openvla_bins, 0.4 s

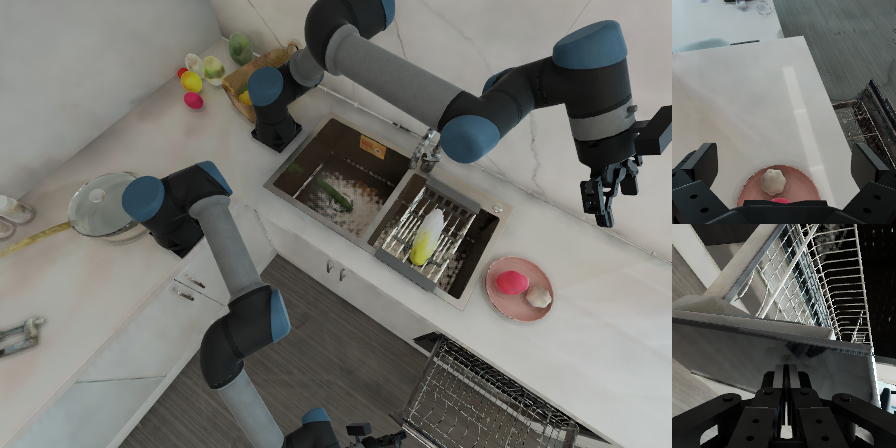R 201 663 966, 82 1 58, 51 -48 -72, 1. L 494 -30 542, 51 77 39, -73 62 -29, 85. Camera 947, 0 -41 -91

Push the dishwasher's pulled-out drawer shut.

158 88 146 128 128 128 0 128 128 128 128 128 128 254
